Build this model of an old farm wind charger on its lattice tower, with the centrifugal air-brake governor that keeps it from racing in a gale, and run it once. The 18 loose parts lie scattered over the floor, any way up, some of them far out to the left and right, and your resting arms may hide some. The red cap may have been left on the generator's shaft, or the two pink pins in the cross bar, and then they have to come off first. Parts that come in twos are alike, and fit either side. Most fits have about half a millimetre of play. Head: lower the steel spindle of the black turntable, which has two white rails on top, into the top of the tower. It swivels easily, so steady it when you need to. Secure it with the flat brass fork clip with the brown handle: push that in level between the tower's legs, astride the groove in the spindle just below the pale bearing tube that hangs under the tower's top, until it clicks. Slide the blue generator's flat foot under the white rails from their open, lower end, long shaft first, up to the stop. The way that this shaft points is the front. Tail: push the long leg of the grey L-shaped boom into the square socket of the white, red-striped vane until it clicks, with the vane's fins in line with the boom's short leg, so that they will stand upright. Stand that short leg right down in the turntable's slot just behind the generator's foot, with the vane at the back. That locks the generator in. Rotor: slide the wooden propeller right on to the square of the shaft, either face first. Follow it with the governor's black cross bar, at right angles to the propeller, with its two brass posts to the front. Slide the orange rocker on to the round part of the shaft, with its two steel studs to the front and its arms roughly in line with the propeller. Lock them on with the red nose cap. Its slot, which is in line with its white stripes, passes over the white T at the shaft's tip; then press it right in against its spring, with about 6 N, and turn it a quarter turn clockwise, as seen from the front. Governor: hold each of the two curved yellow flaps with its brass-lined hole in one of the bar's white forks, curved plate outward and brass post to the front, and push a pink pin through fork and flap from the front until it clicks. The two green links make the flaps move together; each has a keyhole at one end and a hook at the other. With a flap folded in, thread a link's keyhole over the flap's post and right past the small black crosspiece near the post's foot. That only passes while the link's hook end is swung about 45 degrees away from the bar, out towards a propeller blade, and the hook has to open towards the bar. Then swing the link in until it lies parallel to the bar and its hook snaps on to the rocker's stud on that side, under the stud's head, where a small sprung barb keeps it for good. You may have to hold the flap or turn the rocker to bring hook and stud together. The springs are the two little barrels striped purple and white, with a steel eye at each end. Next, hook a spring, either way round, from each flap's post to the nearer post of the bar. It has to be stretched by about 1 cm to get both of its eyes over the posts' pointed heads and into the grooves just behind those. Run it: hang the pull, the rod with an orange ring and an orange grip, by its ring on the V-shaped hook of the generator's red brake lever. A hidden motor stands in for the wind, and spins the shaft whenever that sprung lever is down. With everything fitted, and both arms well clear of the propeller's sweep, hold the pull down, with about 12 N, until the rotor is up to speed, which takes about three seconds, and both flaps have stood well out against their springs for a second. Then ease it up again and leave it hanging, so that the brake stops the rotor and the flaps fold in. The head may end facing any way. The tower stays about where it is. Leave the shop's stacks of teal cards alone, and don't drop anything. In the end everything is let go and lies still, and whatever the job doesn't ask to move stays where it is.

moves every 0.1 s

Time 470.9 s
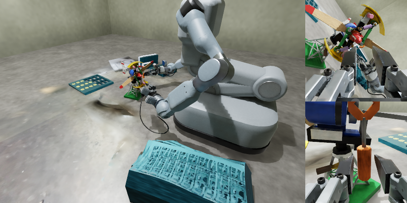C533 R480647600408510462461500592032e616592593 L488622500459493591547413514021e569559402

R499499500500500501505
hold
R498499500
hold
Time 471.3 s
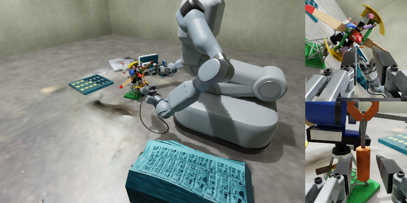C533 R480647600408509462462499592034e616592593 L488622500459493591547413514021e569559402

R505499502
R512499505
R522499509
R525498511
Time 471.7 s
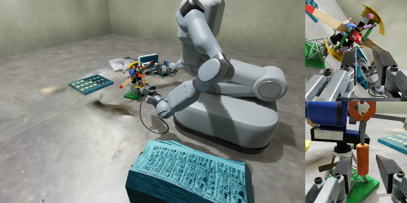C533 R484646602408509462462500592034e618591594 L488622500459493591547413514021e569559402

R518499507
R514498505
R514497505e509499495
R514499507e508500495
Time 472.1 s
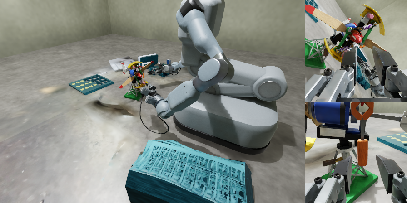C533 R491645605408509461461499592034e623590594 L488622500459493591547413514021e569559402

R510499506
R507499503
R507499503
R508499503
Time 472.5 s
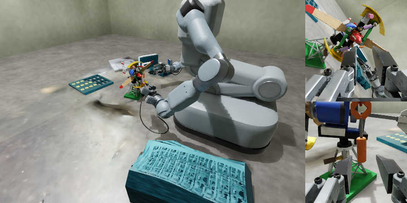C533 R495645606408509462462500592034e625590593 L488622500459493591547413514021e569559402

R508499503
R508499503e504501494
R506499503e503502493
R503499502
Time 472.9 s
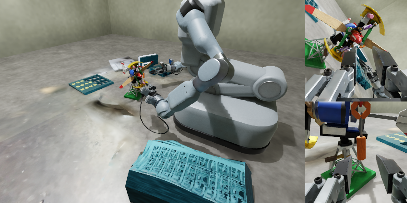C533 R497645608408509462462499592034e626590592 L488622500459493591547413514021e569559402

hold
hold
hold
hold
